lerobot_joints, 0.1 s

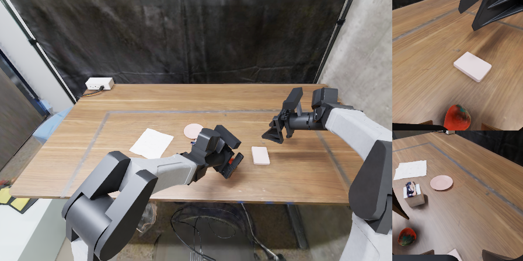R joints -12 121 100 -34 -54 -49, 511 -238 129, 50 72 -48, 82 -57 0, 71. L joints -34 119 72 14 18 11, 424 -85 47, 50 -70 -51, -81 -59 1, 72. Camera 37 18 637, 68 2 -73, 2 -100 -2
{"right_j1.pos": -12.1, "right_j2.pos": 121.3, "right_j3.pos": 99.6, "right_j4.pos": -33.5, "right_j5.pos": -53.9, "right_j6.pos": -49.0, "right_grip.pos": 96, "left_j1.pos": -33.6, "left_j2.pos": 119.4, "left_j3.pos": 72.5, "left_j4.pos": 14.4, "left_j5.pos": 17.8, "left_j6.pos": 10.5, "left_grip.pos": 97}

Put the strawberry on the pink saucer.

{"right_j1.pos": -12.1, "right_j2.pos": 121.3, "right_j3.pos": 99.6, "right_j4.pos": -33.5, "right_j5.pos": -53.9, "right_j6.pos": -49.0, "right_grip.pos": 97, "left_j1.pos": -34.4, "left_j2.pos": 124.4, "left_j3.pos": 75.4, "left_j4.pos": 16.7, "left_j5.pos": 16.8, "left_j6.pos": 9.7, "left_grip.pos": 98}
